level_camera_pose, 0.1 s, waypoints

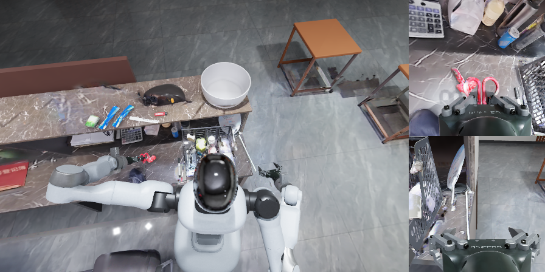R 396 1228 465, -17 58 80, 98 -1 22, 102. L -401 1241 514, 38 80 47, 90 -43 0, 15. Camera 1382, 0 88 48, 100 0 0
R599807366483558580598499522102 L400810378538580547590457500015

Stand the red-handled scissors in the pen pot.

L418804372557569545582452470000
